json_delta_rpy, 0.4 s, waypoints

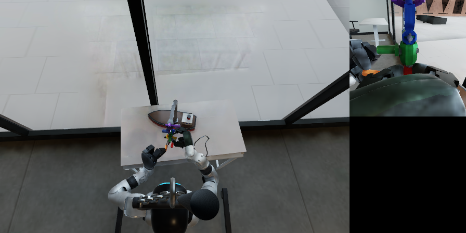R 319 -6 228, 25 96 -12, 97 -25 2, 12, tips -28 77 130, -23 90 127, -57 44 58. L 252 32 214, 55 -84 -3, 6 1 100, 10, tips 21 70 119, 21 82 123, 50 34 46. Camera 26 -8 1100, 42 -2 -91, -2 -100 1

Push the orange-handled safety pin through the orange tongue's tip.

{"right": {"rotation": {"roll": 0.0, "pitch": 0.0, "yaw": 0.1}, "grip": 0.00, "thumb": {"thumb_x": 0.0, "thumb_y": 0.3, "thumb_z": -0.1}, "index": {"index_x": -0.1, "index_y": 0.4, "index_z": 0.1}}, "left": {"position": {"x": 1.8, "y": 0.0, "z": 6.3}, "rotation": {"roll": 0.0, "pitch": -1.5, "yaw": 0.0}, "grip": 0.00, "thumb": {"thumb_x": 0.1, "thumb_y": -0.2, "thumb_z": 0.1}, "index": {"index_x": 0.1, "index_y": 0.4, "index_z": 0.2}}}
